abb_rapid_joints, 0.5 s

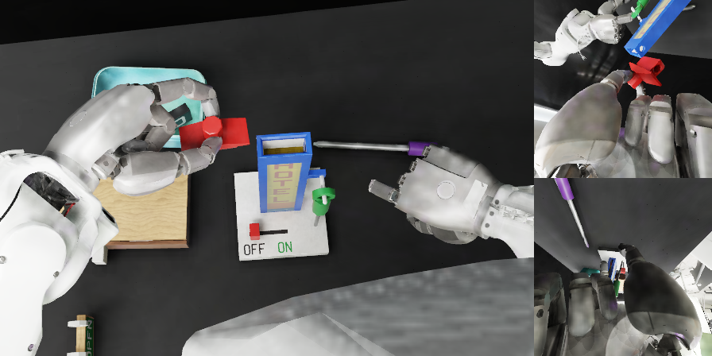R joints 109 -54 -56 112 -129 -18 -25, 372 -156 117, 30 5 -95, -75 -60 -27, 37, tips -49 -73 198, -46 -120 199, -24 -79 96, -4 -83 91, 16 -88 80. L joints 27 -42 66 112 -91 19 -9, 434 68 304, 3 -83 -56, 100 2 2, 17, tips -41 81 194, -42 107 195, -25 76 99, -5 79 94, 14 82 84. Camera 191 54 871, 31 -5 -95, -17 -99 0
T_ROB_R: MoveAbsJ [108.7,-53.6,-56.3,112.0,-129.3,-18.2,-25.1], vmax, fine, tool0;
T_ROB_R: g_MoveTo 37.1;
T_ROB_R: Set_thumb [-48.6,-73.0,198.3];
T_ROB_R: Set_index [-46.0,-119.6,199.1];
T_ROB_R: Set_middle [-23.9,-78.6,96.0];
T_ROB_R: Set_ring [-4.3,-82.7,90.7];
T_ROB_R: Set_little [16.4,-88.1,79.7];
T_ROB_L: MoveAbsJ [26.5,-42.4,66.2,111.7,-90.5,18.9,-9.1], vmax, fine, tool0;
T_ROB_L: g_MoveTo 16.8;
T_ROB_L: Set_thumb [-41.5,81.4,194.0];
T_ROB_L: Set_index [-42.1,107.3,194.7];
T_ROB_L: Set_middle [-24.8,76.2,99.3];
T_ROB_L: Set_ring [-4.7,78.6,94.0];
T_ROB_L: Set_little [14.1,82.2,84.5];

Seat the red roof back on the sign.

T_ROB_R: MoveAbsJ [103.8,-55.7,-52.9,105.2,-119.9,-25.7,-20.4], vmax, fine, tool0;
T_ROB_R: g_MoveTo 40.4;
T_ROB_R: Set_thumb [-48.5,-73.1,198.2];
T_ROB_R: Set_index [-45.9,-119.3,199.0];
T_ROB_R: Set_little [16.3,-88.2,79.6];
T_ROB_L: MoveAbsJ [28.6,-40.4,64.3,112.6,-90.7,19.8,-11.4], vmax, fine, tool0;
T_ROB_L: g_MoveTo 11.6;
T_ROB_L: Set_thumb [-41.8,80.7,194.4];
